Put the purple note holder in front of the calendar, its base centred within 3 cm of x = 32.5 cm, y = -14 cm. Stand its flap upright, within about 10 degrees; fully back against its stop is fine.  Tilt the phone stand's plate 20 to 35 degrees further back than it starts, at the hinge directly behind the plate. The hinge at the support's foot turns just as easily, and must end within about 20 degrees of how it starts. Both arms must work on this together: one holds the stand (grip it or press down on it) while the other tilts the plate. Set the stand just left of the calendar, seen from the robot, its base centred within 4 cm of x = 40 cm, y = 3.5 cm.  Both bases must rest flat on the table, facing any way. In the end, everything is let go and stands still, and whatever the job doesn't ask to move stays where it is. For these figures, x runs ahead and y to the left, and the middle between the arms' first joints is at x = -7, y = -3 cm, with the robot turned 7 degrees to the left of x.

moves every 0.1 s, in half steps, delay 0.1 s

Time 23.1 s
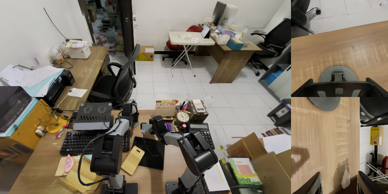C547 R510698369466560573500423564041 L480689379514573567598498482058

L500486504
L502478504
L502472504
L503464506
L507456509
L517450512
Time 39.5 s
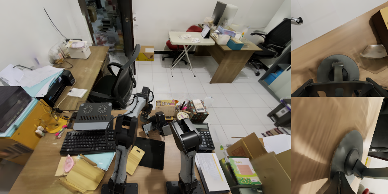C547 R506710381448559562467419549000 L505693392518593532591498458058

R503512490 L500504496
R503512490 L500504496
R503512492 L500504496
R503512490 L500502496
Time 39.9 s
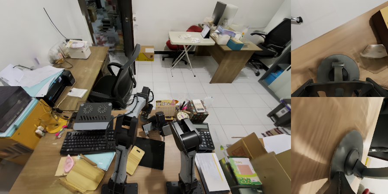C547 R506710381448559562467419549000 L505693392517593532591498458058

R503512490
R503512490
R503512490
R503512490
R503512490
R503512492
R503512490
R503512492
R503512490
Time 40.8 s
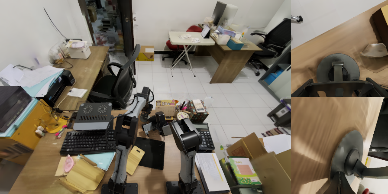C547 R506710381448559562467419549000 L505693391517593531591498458058

R503512490
R503512490 L500500500500500498528
R503512490 L500500500500500498528
R503512490 L500500500500500498523
R503512490
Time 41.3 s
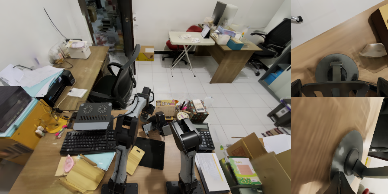C547 R506710381448559562467419549000 L506693391517593531590498457085

R503512490 L494500501
R503512492 L494500501
R500500496502500500500 L492492497
R498488500508500503500 L493484493
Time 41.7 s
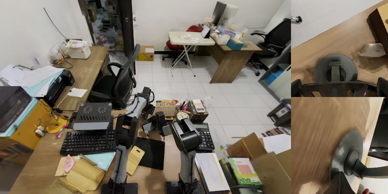C547 R506710381448559562467419549000 L506693391517593531590498457085

R503484490508500503500 L491472487
R508482483 L490460483
R513470469 L484442480
R518460458 L480424480506500499500
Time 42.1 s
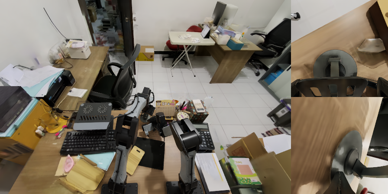C547 R506710379448557563468418548000 L505694389517595528590497457085

R519444450 L470406475510500499500
R515428447508500503500 L462398474512500497500
R508410439512498505500 L449400467512500497500
R498386440517498508500 L438410458508500499500
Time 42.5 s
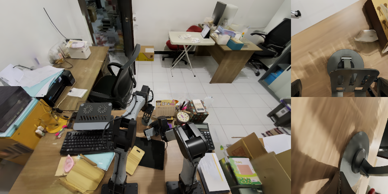C547 R511711367451564559465424554000 L503685384517594528590496458085

R486366436523498510500 L431416449506502501500
R482358436525498513500 L429414445506502501500
R485386464523500512500 L450434461508504499500
R488414495521502512500 L472454479508504499500
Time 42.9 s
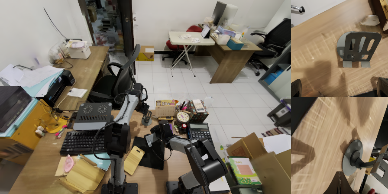C547 R511700353451564558463424553000 L493674377517594528591496459085

R491440511517502512500 L487476489506504501500
R491446509517500512500 L491486489
R489444511517498512500 L491486489
R489444511517498512500 L491484491
